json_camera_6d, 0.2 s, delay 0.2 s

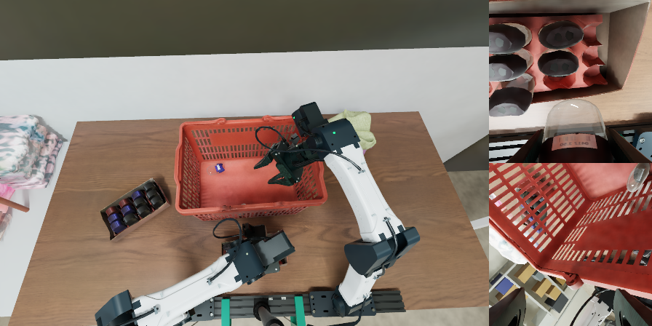R 56 29 680, -71 40 59, 62 75 24, 58. L 56 290 724, 22 36 91, 97 -21 -15, 40. Camera 916, 0 -46 -89
{"right": {"position": [0.056, 0.029, 0.680], "rotation": [0.347, -0.527, 0.776, 0.615, 0.752, 0.236], "gripper": 0.058}, "left": {"position": [0.056, 0.290, 0.724], "rotation": [-0.137, -0.909, 0.394, 0.966, -0.211, -0.151], "gripper": 0.040}}

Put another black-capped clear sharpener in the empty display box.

{"right": {"position": [0.057, 0.029, 0.680], "rotation": [0.347, -0.527, 0.776, 0.615, 0.752, 0.236], "gripper": 0.059}, "left": {"position": [0.057, 0.292, 0.736], "rotation": [-0.122, -0.915, 0.384, 0.976, -0.181, -0.119], "gripper": 0.034}}
